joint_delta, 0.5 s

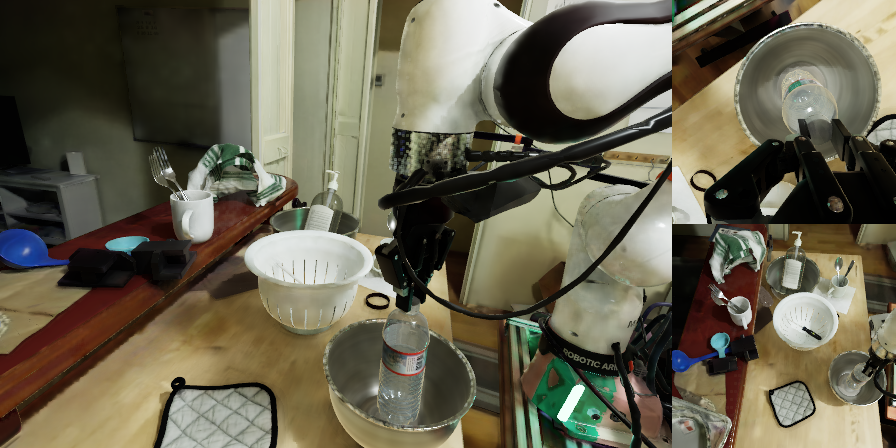R joints -4 -44 40 -151 28 111 40, 270 223 228, -3 -1 -100, 43 90 -2, 28. Camera 218 638 477, 35 -87 -35, -92 -40 6

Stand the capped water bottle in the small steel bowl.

R505505516467519553495472
